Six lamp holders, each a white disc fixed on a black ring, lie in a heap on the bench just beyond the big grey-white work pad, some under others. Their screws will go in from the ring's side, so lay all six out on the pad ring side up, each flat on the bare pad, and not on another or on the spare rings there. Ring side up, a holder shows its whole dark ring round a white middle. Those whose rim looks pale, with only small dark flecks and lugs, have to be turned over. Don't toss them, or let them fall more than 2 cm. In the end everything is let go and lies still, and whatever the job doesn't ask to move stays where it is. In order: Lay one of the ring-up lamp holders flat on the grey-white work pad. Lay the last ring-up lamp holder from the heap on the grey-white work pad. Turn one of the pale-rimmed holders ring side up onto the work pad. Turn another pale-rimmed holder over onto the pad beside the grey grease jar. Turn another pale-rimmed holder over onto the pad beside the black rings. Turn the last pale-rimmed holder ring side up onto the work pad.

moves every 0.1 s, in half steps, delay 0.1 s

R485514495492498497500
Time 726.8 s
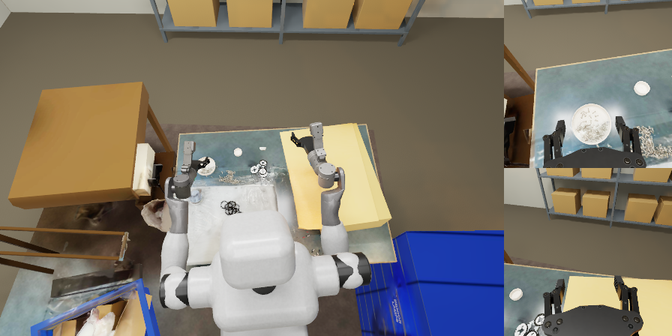C563 R546751418479530593597498523072e569773289 L434785409507559581600499492073e423772282

R471528492485498495500
R455534490480496495500
R447540487477494494500
R451536489479496494500
R451536489480496495481
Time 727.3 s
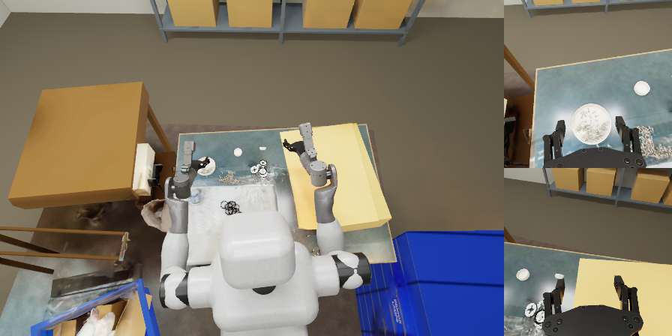C563 R537761414479548585597497526072e569771293 L434785409507559581600499492073e423772282

R447542487477494494481e592462552
R450546484474494491488e616448569
R455556484469496485500e597440579
R449572477464494483500e565442581
R449576477462494482500e534448576
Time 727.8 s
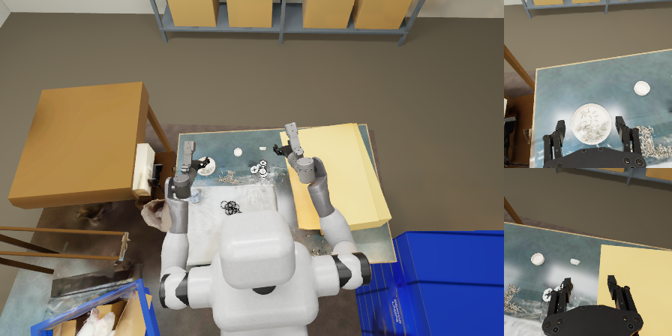C563 R525768412476560576595500530054e577767302 L434785409507559581600499492073e423772282

R452570481466494482500e507458568
R455558488473496486500
R457550491476496489500
R455552488477494492500e479476541
R463556491477496492500e482476538
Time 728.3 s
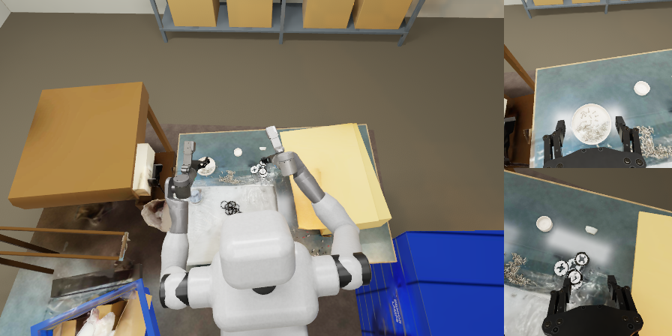C563 R513785406481581555594498534054e576759315 L434785409507559581600499492073e423772282

R469554491479496493500
R479534494487498495500
R487532495489498496500
R489534496489498496500e508472526
R489534496491498497500e515468531
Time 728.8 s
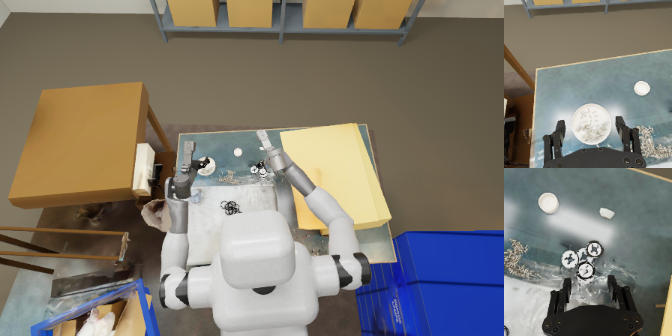C563 R506798403483590540593501537054e572755321 L434785409507559581600499492073e423772282

R501524503494498494500
R498520499494498498500
R494516500496500499500
R494514498496500499500e512472521
R494514498496498499500e516464527
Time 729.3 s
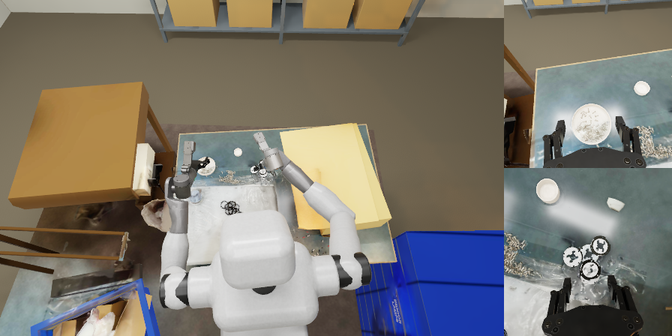C563 R505803403485592536592501538054e572751325 L434785409507559581600499492073e423772282

R509510505498498495500
R500512500
R496508501496500499500
R496504499e507476515
Re512476515
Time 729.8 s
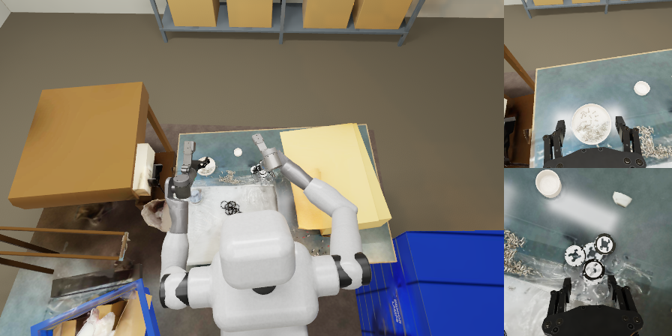C563 R504806402485593532592501539054e574747328 L434785409507559581600499492073e423772282

R508496507
hold
hold
hold
hold
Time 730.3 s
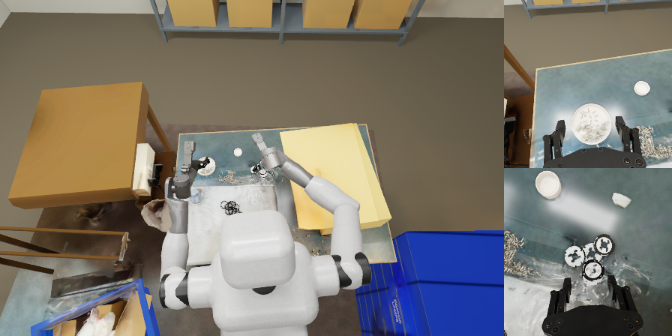C563 R504806403486594533592500539054e575744330 L434785409507559581600499492073e423772282

R501512503502494501500
R504520508502490501500
R512532508499490497500
R509530510499492497500e511470517
R506526506501494498500e512468519
R511518510503494497500
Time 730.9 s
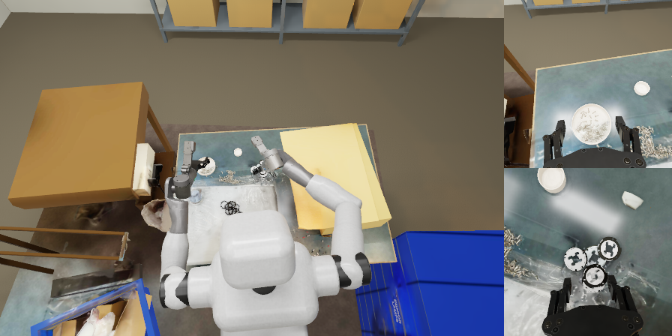C563 R505812405483593532589501546054e576742332 L434785409507559581600499492073e423772282

R509516505
R507512505
R505512504e503482510
R501514503e502480511
R507508505
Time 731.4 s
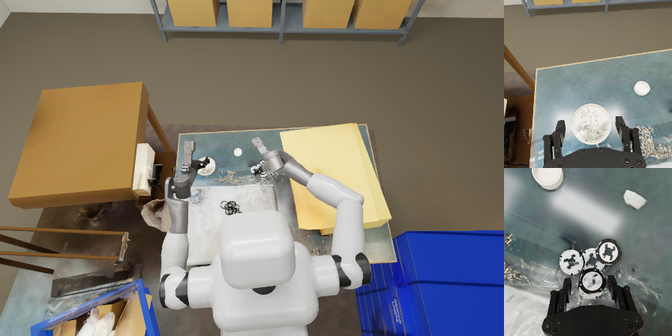C563 R505816405482593532588501548054e577739333 L434785409507559581600499492073e423772282

R504506501
R501506503
R502504501500498500475
R500502500500498500475e502490505
R502500501500500500485
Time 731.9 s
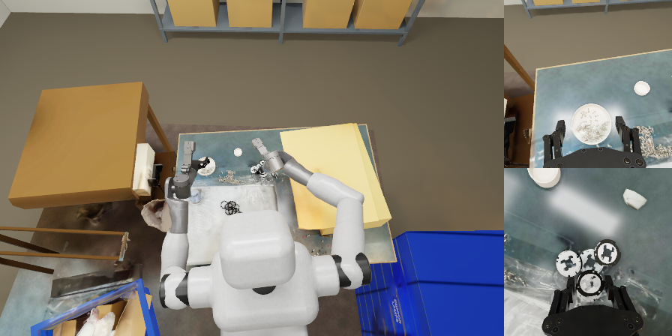C563 R505818405482593532588500548040e577738334 L434785409507559581600499492073e423772282

R503498503501500498493
R504498501501500498493
R502498501500500500493
hold
hold
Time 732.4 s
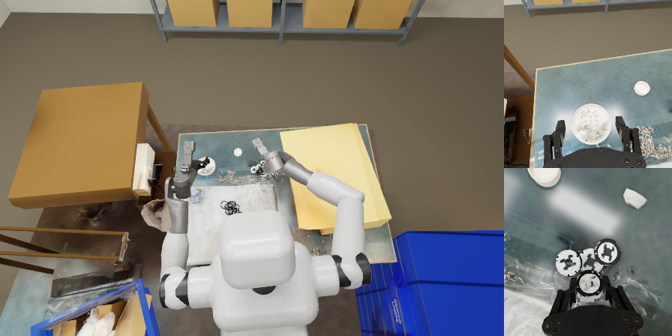C563 R506818405483593532588500548036e577736334 L434785409507559581600499492073e423772282

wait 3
R500494500
R501486498
R502484494
R505488491
R506492489
